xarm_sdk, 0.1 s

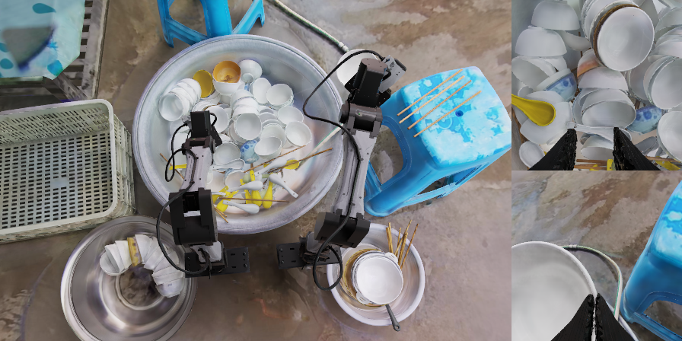R 431 -337 604, 65 -51 -56, -71 -67 -21, 4. L 412 160 330, 45 6 -89, 36 -92 12, 28. Camera -21 24 1418, 27 -2 -96, -9 -100 0
right.set_servo_cartesian([431.3, -337.0, 604.4, -159.5, -53.5, -63.1])
right.set_gripper_position(37)
left.set_servo_cartesian([411.7, 160.1, 329.5, 172.4, -26.2, 24.8])
left.set_gripper_position(256)

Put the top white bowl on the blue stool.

right.set_servo_cartesian([384.5, -389.0, 644.1, -155.4, -53.2, -69.9])
right.set_gripper_position(0)
left.set_servo_cartesian([463.0, 163.4, 280.2, 168.9, -30.6, 32.8])
left.set_gripper_position(211)
